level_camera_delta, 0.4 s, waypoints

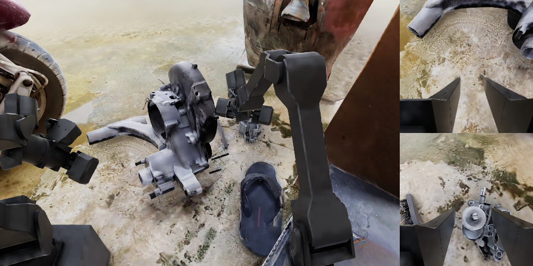R 173 606 672, 27 74 62, 94 -7 -33, 47. L -300 528 391, 23 87 43, 90 -2 -44, 30. Camera 687, 1 72 69, 100 -2 0

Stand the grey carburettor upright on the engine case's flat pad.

R499503500500500499453 L500500501500500500500
